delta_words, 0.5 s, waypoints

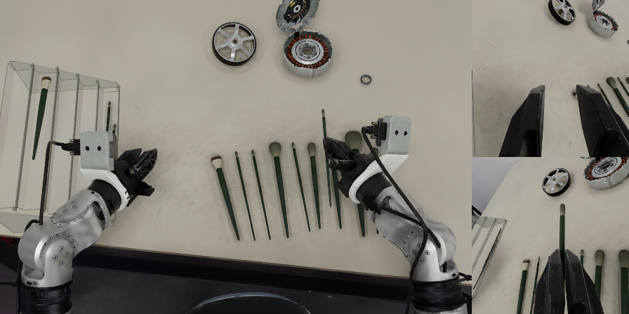R 129 729 380, -45 29 84, 79 56 23, 4. L -156 728 365, 38 43 82, 91 -35 -24, 25. Camera 849, -2 90 44, 100 2 0

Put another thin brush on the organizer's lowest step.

R left 92 up 73 away 15 tipaway 14 ccw 11 tipleft 27 close 4 L right 59 up 52 near 5 tipaway 11 cw 14 tipright 32 open 1
